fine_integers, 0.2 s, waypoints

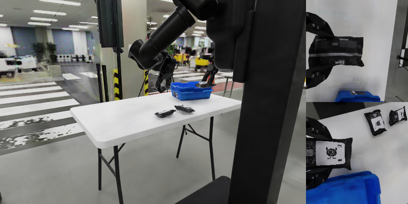R 373 -305 143, 14 36 -92, 92 -40 -1, 65. L 479 19 136, 46 -17 -87, -4 -98 17, 66. Camera -535 808 403, 79 -55 -27, -57 -82 0
37295,-30459,14286,-24043,-15783,-4748,6541,47869,1900,13598,28780,87,7142,6634

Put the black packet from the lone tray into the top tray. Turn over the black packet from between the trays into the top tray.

42485,-33547,16225,-26531,-12312,-5424,2398,46855,1308,16062,25964,-280,7117,2550
